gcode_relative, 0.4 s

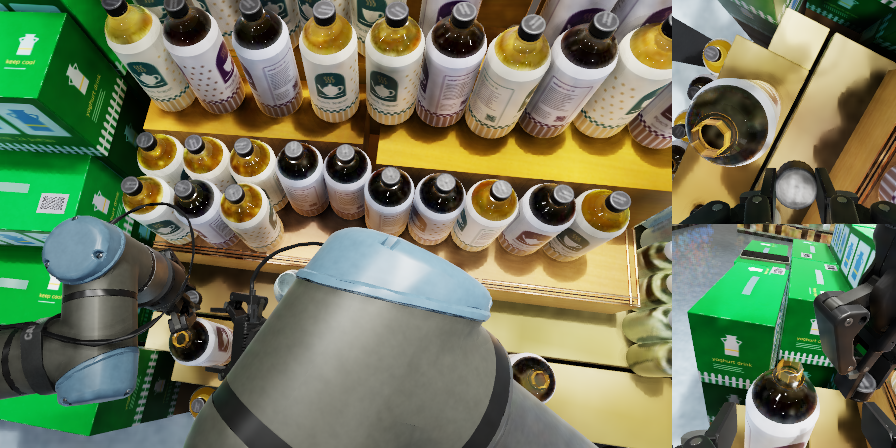R 290 217 233, -1 89 -46, 99 9 14, 87. L 351 275 219, -2 2 -100, 89 46 -1, 30. Camera 272 -45 966, 31 11 -95, 14 -99 -7

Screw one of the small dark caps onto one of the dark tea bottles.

T1 G91 G1 X-4.8 Y20.9 Z-25.2 A5.7 B6.8 C-2.9 S87.1
T2 G91 G1 X-10.6 Y3.4 Z16.8 A0.7 B-0.8 C1.1 S0.4
